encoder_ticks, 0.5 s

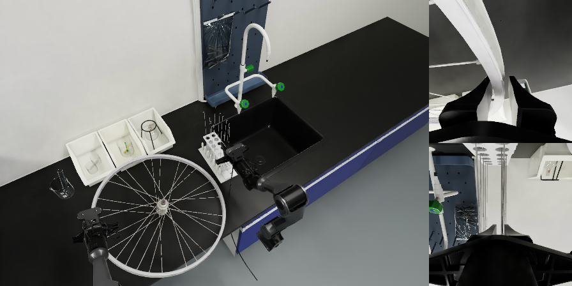R joints -3 82 -28 0 -47 -1, 394 -335 216, 100 -7 1, 7 100 -1, 13. L joints -5 87 -58 16 35 -7, 378 306 134, 61 8 -79, 12 97 19, 20. Camera -236 142 1235, 51 -34 -79, -56 -83 0
2012,2983,1731,2051,1515,2031,13,1991,3040,1389,2226,2451,1972,20

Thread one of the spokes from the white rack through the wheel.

2010,2983,1731,2048,1515,2036,0,1987,3040,1389,2226,2452,1972,8
